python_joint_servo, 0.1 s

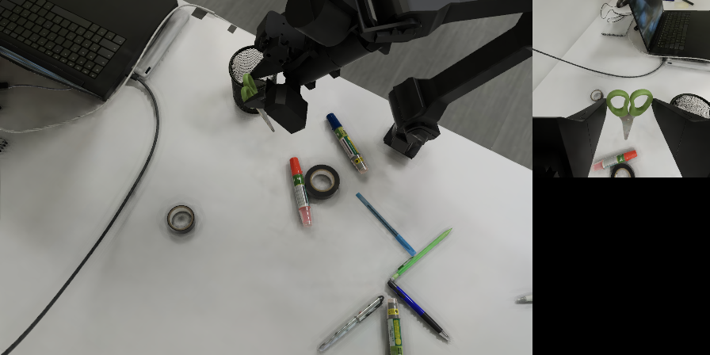R joints -46 51 51 -42 6 18, 179 -209 232, 44 -60 -67, -87 -46 -16, 48. Camera 528 55 925, -32 -22 -92, -57 82 0
arm.servo_j([-0.801, 0.884, 0.883, -0.735, 0.097, 0.310])
arm.gripper.move(0.048)

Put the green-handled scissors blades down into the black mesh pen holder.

arm.servo_j([-0.985, 0.799, 0.794, -0.619, 0.155, 0.208])
arm.gripper.move(0.005)
